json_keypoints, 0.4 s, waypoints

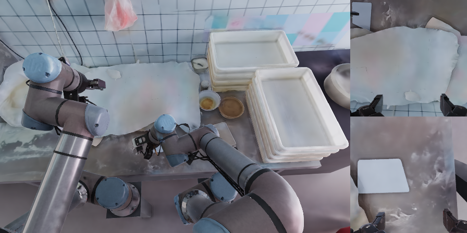R 228 102 107, 8 36 -93, -98 22 0, 88. L 370 293 420, 49 2 -87, -2 100 1, 88. Camera -143 -32 1041, 50 -1 -86, -5 -100 -1
{"right": {"points": [218.9, 59.0, 219.0, 280.7, 90.7, 107.4, 175.7, 113.8, 107.6]}, "left": {"points": [311.5, 290.8, 525.2, 368.6, 346.7, 420.7, 370.9, 239.1, 419.9]}}

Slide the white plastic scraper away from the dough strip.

{"right": {"points": [232.9, 60.7, 202.8, 275.5, 97.2, 91.5, 209.5, 111.8, 91.5]}}
